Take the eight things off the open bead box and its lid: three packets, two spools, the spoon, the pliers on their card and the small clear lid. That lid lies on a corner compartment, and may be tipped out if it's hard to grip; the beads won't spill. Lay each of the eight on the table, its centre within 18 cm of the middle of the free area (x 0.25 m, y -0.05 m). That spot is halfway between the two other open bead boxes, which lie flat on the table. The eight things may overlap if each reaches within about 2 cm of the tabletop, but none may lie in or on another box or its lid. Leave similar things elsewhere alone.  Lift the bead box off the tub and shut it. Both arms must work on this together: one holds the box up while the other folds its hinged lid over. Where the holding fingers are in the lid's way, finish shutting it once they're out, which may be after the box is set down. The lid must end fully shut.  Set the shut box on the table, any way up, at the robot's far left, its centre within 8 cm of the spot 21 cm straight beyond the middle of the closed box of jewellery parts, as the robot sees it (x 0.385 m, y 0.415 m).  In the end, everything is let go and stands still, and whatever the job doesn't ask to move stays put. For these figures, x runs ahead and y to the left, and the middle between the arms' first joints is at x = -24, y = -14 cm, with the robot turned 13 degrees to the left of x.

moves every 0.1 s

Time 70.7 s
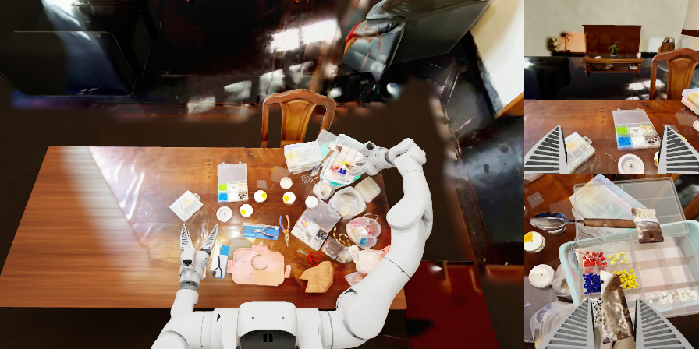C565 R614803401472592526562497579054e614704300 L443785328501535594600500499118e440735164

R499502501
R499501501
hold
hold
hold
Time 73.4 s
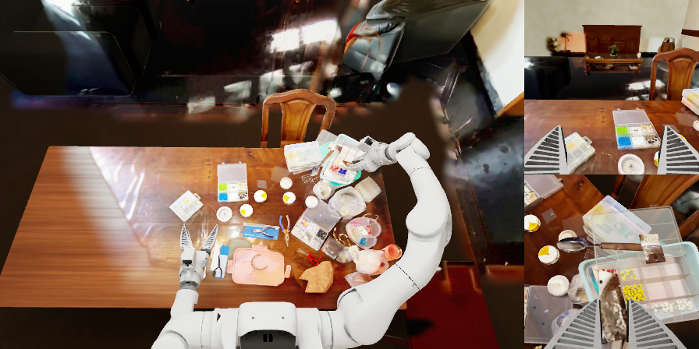C565 R607788398472592527562497578033e618692294 L443785328501535594600500499118e440735164

hold
hold
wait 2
R489506493500502500500
R477512487501504501500
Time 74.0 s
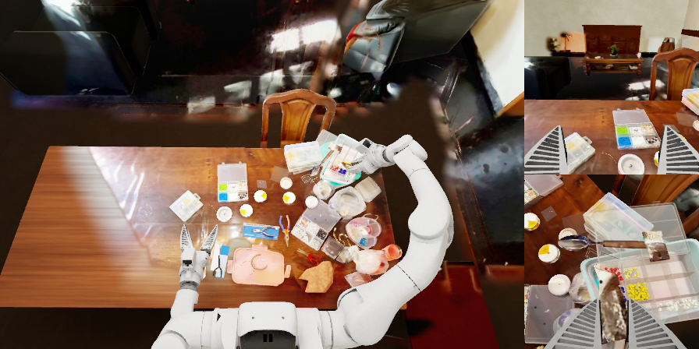C565 R604791396473592527564496577033e619691292 L443785328501535594600500499118e440735164

R470513484501504502500
R481506490501502502500
R481507489501503502500
R476511487501504501500
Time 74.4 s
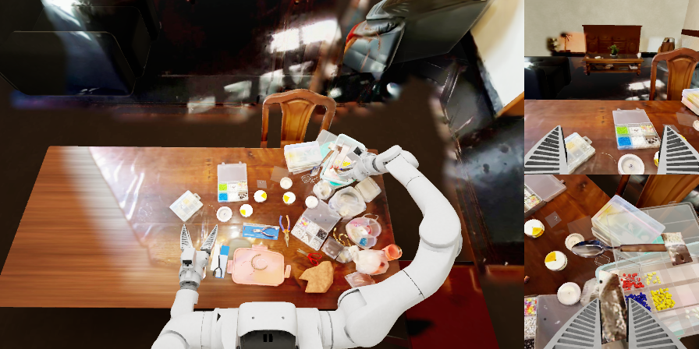C565 R595795390472591529567496574033e623690287 L443785328501535594600500499118e440735164

R470513483501504501500
R481507489501503501500e507506490
R481508489501503502500e507509490
R476513487501504502500
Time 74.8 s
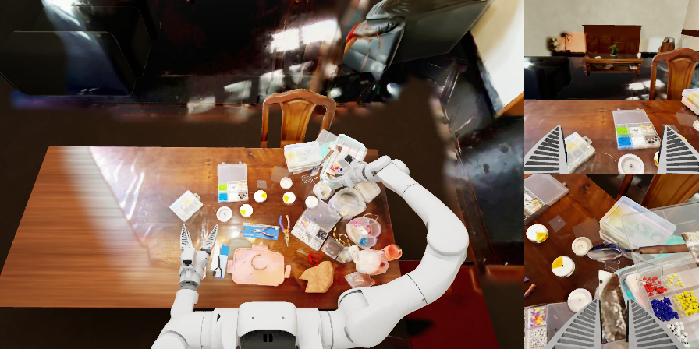C565 R587799385473591532571496570033e625691283 L443785328501535594600500499118e440735164

R469516481501504502500
R480509489
R479508490501502502500
R473511490501504502500
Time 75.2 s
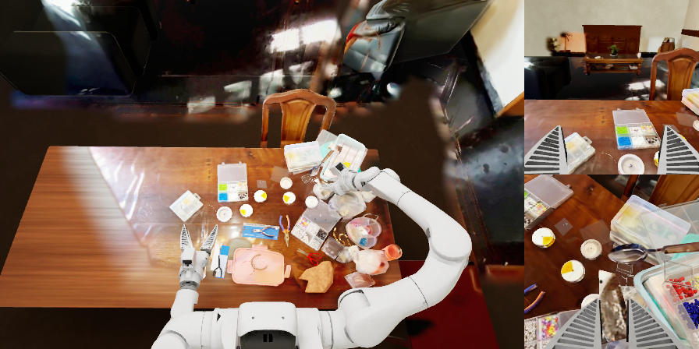C565 R578804380473590535574496567032e627694281 L443785328501535594600500499118e440735164

R468516485501504502500
R480511490
R478510491500503501500
R471512492501504502500
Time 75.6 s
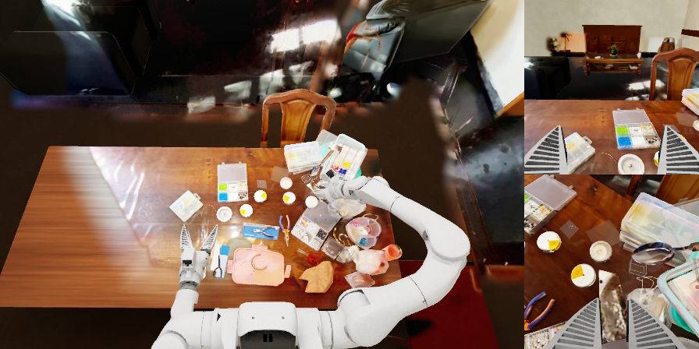C565 R569809376474589537578496563032e627696281 L443785328501535594600500499118e440735164

R466516488501504502500e499516503
R478510492e500513501
R480516488500502501500
R473517491501504501500
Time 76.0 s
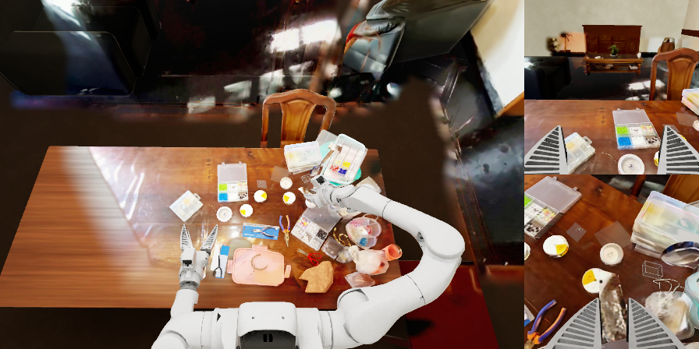C565 R559814373475588540580496559032e627701282 L443785328501535594600500499118e440735164

R465517490501504502500
R477511493
R477512493500502502500
R471514494501504502500
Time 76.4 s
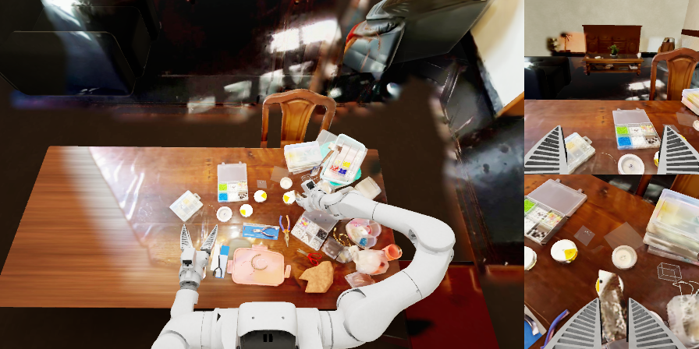C565 R549819370475587543583497555032e624704286 L443785328501535594600500499118e440735164

R465518491501504502500
R476512493e494514509
R477512492500502501500e493516509
R474517490500504501500
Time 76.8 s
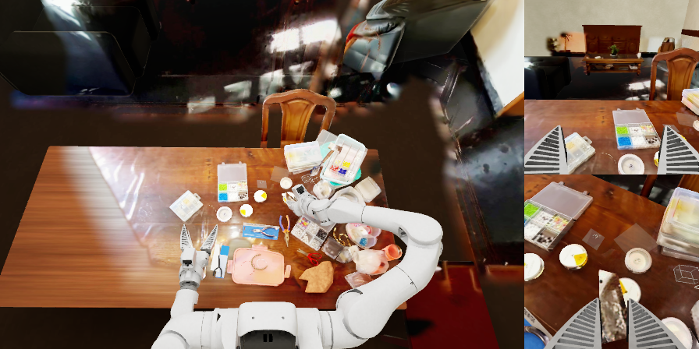C565 R540824368476586545586497552032e621709291 L443785328501535594600500499118e440735164

R466520488500504502500
R476513492500503502500
R476513492500503502500
R471515493501504501500
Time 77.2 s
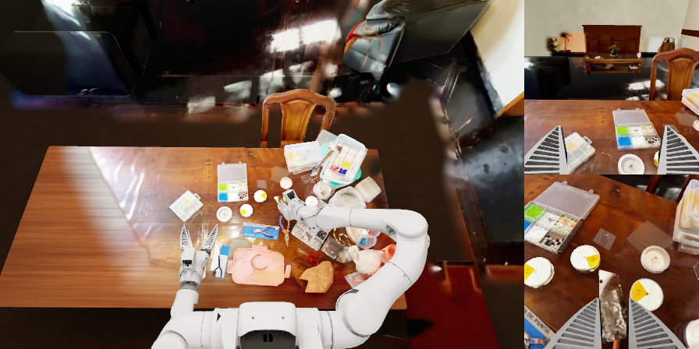C565 R530830366477585547588498547032e616714296 L443785328501535594600500499118e440735164

R465518489501504502500
R477513491e488519508
R478513492500503501500
R473516493501504501500
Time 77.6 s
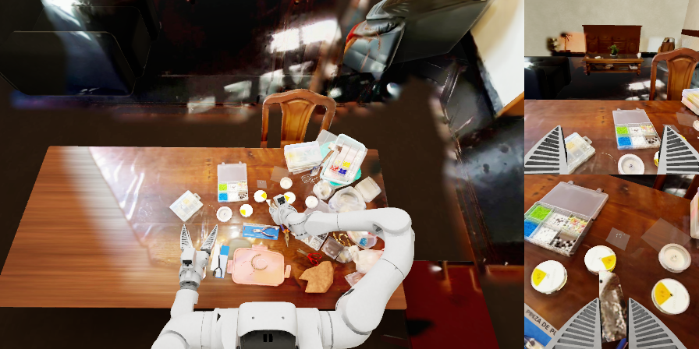C565 R520835363478584550590498543032e610721300 L443785328501535594600500499118e440735164

R466519489500504502500
R478513492500503501500
R480517493500503501500
R477523495501503501500
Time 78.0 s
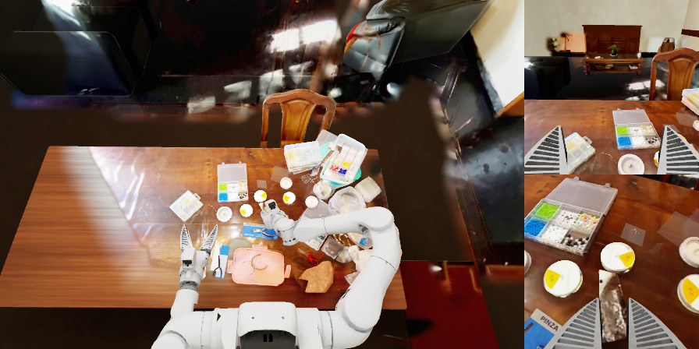C565 R511842360479583552592499539032e603729304 L443785328501535594600500499118e440735164

R475526492500503502500
R484520494
R494514498
R498509501
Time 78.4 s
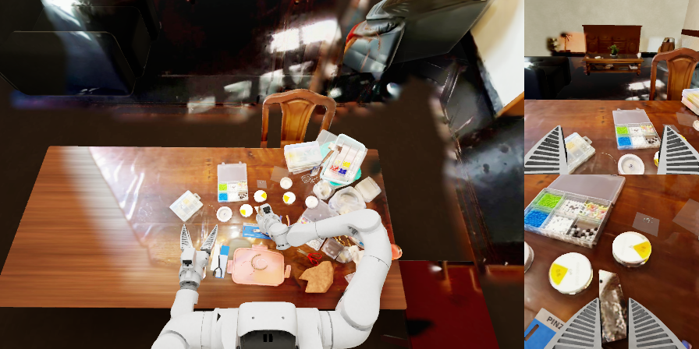C565 R506849359479583552593500538032e597735304 L443785328501535594600500499118e440735164

R498507500e494499504
R498504500500500500514e494496505
R498498503501500500511
R499492503501501500507
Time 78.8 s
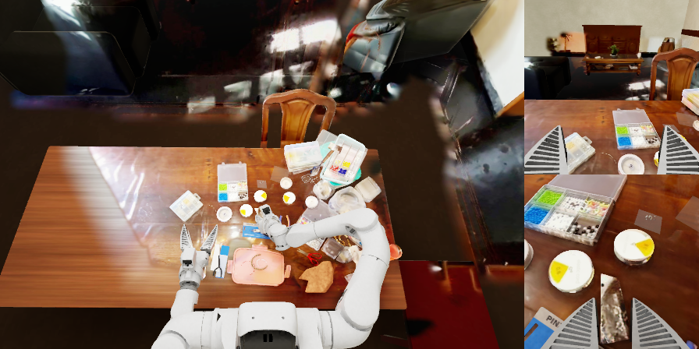C565 R506850358479583552593499538042e596734305 L443785328501535594600500499118e440735164

R500488501
R500477502
R499467503e505475507
R499476504e503481506
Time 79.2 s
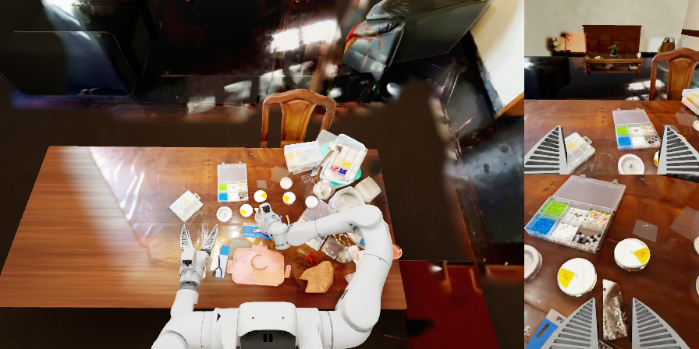C565 R505842358479583552593499538042e597730307 L443785328501535594600500499118e440735164

R500490505
R501499501
hold
hold
R516487512499505501506
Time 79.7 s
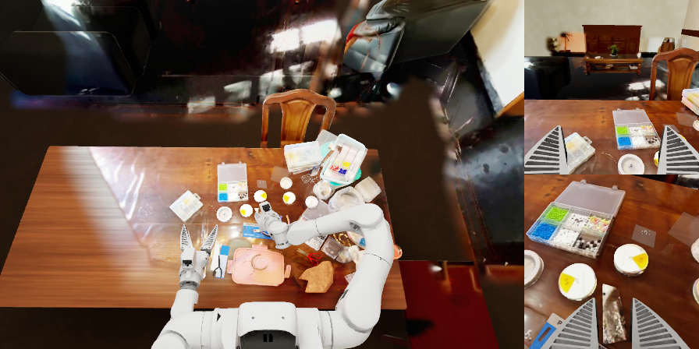C565 R507840359480583552593500536043e598727307 L443785328501535594600500499118e440735164

R531474523499509501506
R536465532500510501509
R535464532500510500507
R535464532501510500509
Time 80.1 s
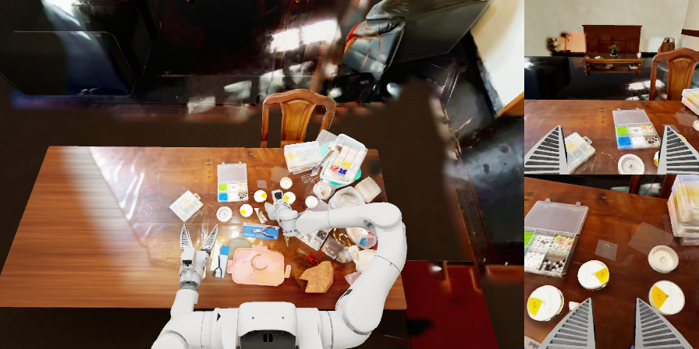C565 R521829369487584553597500523053e606719305 L443785328501535594600500499118e440735164

R536463532501511501506
R537464531500511501509e513471494
R537464532500510500507e510470495
R536462534501510500509
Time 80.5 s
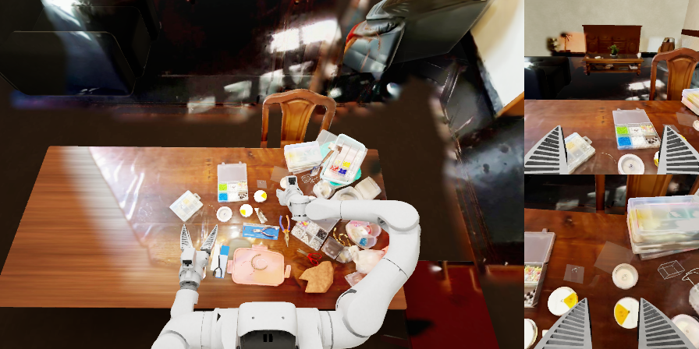C565 R536816380495584554600501508063e611709302 L443785328501535594600500499118e440735164

R536463533501510501506
R537463533501511501509
R537464533501511500507
R533470529501509500507e501479499
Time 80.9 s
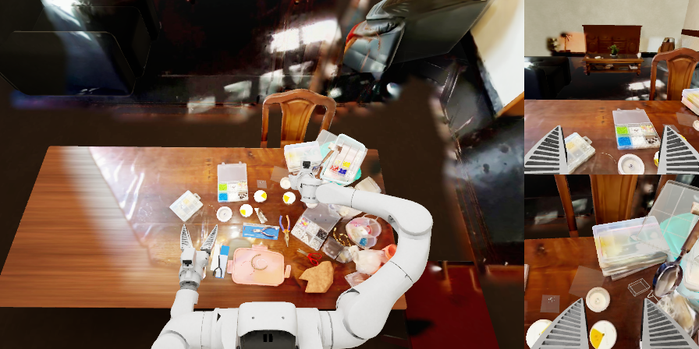C565 R550803392503584554600501493072e614703300 L443785328501535594600500499118e440735164

R529477525500508500505e499480500
R526479525500507500500
R514487516501504500500
R515490515501504501500
